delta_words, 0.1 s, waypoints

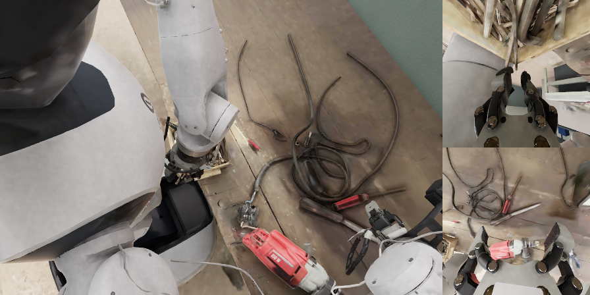R 334 555 30, 44 82 36, 65 -1 -76, 120. L -100 692 163, -30 92 -26, 85 13 -50, 15. Camera 775, 0 94 33, 100 0 0

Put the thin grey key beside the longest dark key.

L left 1 down 3 tipaway 0 close 1
